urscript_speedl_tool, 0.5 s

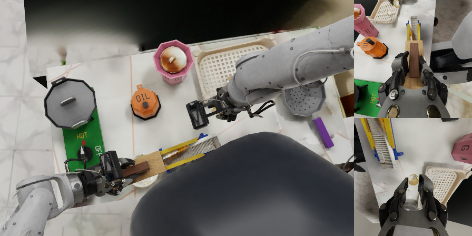R 116 900 215, -24 97 -7, -32 -1 95, 26. L -119 880 46, 81 50 31, 35 1 -94, 24. Camera 1011, 0 98 21, 100 0 0

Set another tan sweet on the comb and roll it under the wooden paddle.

speedl(in_tool([0.079, -0.082, 0.022, 0.00, -0.05, -0.03]), a=5) # right
rq_move(222) # right
speedl(in_tool([0.047, -0.053, 0.012, 0.00, 0.00, 0.00]), a=5) # left
rq_move(255) # left
